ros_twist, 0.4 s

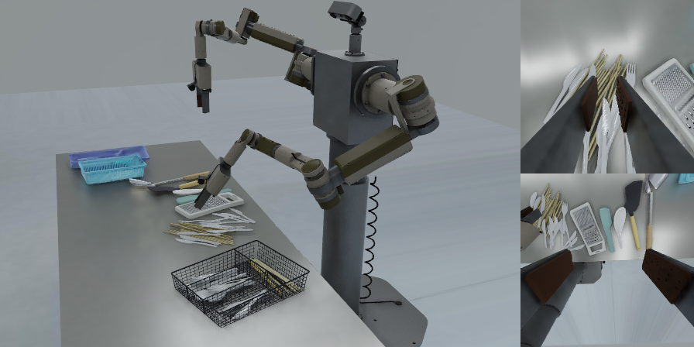R 426 -388 382, -1 -1 -100, -4 -100 1, 84. L 526 -102 106, 53 -21 -82, -29 -96 5, 21. Camera 952 1671 878, -33 -88 -34, -94 35 0

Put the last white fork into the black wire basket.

right_twist: {linear: {x: 0.000, y: 0.000, z: 0.000}, angular: {x: 0.00, y: 0.00, z: 0.00}}
right_gripper: {position: 0.084}
left_twist: {linear: {x: -0.024, y: -0.141, z: -0.107}, angular: {x: 0.01, y: -0.02, z: -0.09}}
left_gripper: {position: 0.021}
